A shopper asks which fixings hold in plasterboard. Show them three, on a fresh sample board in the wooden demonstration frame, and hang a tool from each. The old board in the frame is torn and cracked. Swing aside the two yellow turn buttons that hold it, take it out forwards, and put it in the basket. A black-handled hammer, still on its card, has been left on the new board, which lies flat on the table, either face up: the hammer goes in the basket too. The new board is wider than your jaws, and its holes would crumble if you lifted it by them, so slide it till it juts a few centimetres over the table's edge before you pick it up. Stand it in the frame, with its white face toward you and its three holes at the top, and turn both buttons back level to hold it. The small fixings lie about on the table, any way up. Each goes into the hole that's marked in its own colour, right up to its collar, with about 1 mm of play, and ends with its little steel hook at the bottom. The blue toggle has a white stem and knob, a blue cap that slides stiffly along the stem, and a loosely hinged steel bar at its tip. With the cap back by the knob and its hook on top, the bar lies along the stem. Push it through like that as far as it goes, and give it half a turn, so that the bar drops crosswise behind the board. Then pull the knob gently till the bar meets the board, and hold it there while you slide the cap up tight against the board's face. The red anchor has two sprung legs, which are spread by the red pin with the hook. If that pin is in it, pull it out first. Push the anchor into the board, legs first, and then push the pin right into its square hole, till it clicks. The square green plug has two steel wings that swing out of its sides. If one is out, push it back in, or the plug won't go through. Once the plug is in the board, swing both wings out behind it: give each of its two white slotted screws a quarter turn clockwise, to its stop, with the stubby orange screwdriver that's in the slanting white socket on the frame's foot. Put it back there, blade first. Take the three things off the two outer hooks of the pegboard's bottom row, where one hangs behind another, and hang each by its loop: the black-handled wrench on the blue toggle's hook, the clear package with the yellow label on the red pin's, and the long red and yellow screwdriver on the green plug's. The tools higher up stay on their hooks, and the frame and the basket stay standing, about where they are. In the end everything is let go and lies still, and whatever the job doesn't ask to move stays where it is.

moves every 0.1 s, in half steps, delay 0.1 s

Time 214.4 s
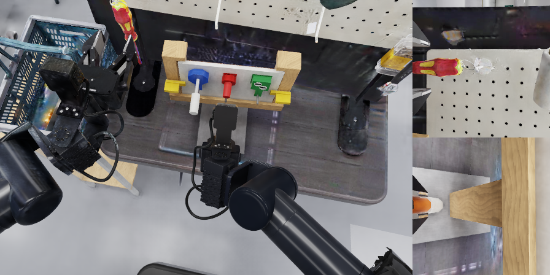C572 R509696313507578562599501488021e561629221 L459631342520506598598497480051e389616226

R498500500500498500513
hold
hold
hold
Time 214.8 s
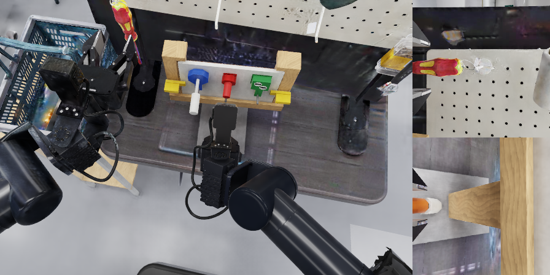C572 R508696313507578562599501488035e561629220 L459631342520506598598497480051e389616226

hold
R503470477
R505438456502502500500
R540430474512504500506
R571436496518506498506
R598440509522510496500
